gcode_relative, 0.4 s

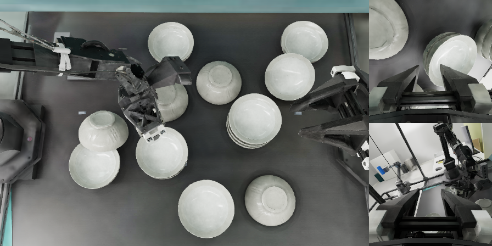R -34 -162 358, -11 99 -1, 91 9 -40, 38. L 19 81 75, -33 -21 -92, -80 -46 39, 38. Camera -162 -4 799, 26 1 -96, 1 -100 -1

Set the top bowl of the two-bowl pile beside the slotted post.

T1 G91 G1 X32.0 Y91.6 Z1.6 A-26.4 B8.4 C-4.8 S38.2
T2 G91 G1 X0.7 Y0.4 Z14.9 A0.1 B-0.1 C-0.3 S0.0
